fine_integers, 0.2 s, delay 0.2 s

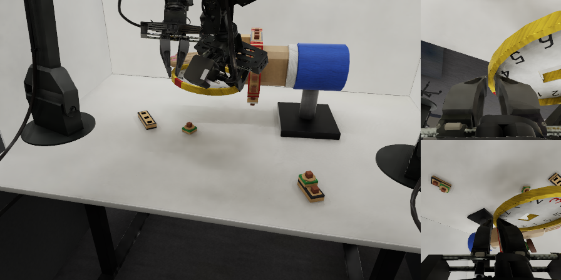R 235 10 205, 42 -13 -90, 43 90 7, 6. L 245 157 222, -50 -8 -86, 34 -93 -11, 8. Camera -451 -73 476, 84 17 -52, 20 -98 0
23478,997,20537,6144,26126,-408,618,24485,15717,22227,-29625,-5637,8164,792

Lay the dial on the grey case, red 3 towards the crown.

23474,1102,20598,6128,26129,-357,0,24464,15652,22268,-29640,-5646,8204,2123
